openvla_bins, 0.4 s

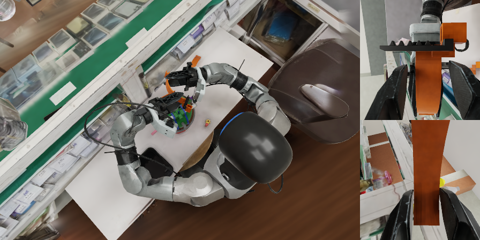R -39 -125 691, -91 22 -35, 20 -50 -84, 25. L -2 -62 662, 80 -43 43, -20 49 85, 40. Camera 919, 0 -24 -97

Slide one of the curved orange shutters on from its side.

128 128 128 128 128 128 0 119 133 124 127 127 128 125
